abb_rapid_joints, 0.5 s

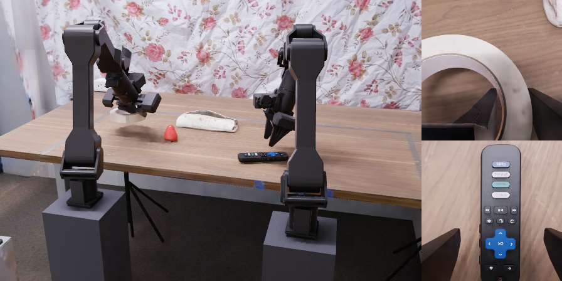R joints 10 117 92 -71 -20 -101, 347 -130 66, -15 31 -94, 94 34 -4, 60. L joints 11 106 68 -16 14 17, 461 301 67, 61 -12 -79, -17 -98 1, 19. Camera -873 -284 527, 90 24 -36, 26 -97 0
T_ROB_R: MoveAbsJ [10.3,116.7,91.5,-70.7,-19.5,-100.5], vmax, fine, tool0;
T_ROB_R: g_MoveTo 60.5;
T_ROB_L: MoveAbsJ [11.5,106.3,68.1,-15.7,13.6,16.7], vmax, fine, tool0;
T_ROB_L: g_MoveTo 18.7;

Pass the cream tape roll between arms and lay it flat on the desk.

T_ROB_R: MoveAbsJ [13.0,118.1,82.8,-58.9,-19.5,-97.0], vmax, fine, tool0;
T_ROB_R: g_MoveTo 22.3;
T_ROB_L: MoveAbsJ [11.5,111.3,62.9,-5.6,13.7,16.9], vmax, fine, tool0;
T_ROB_L: g_MoveTo 40.3;
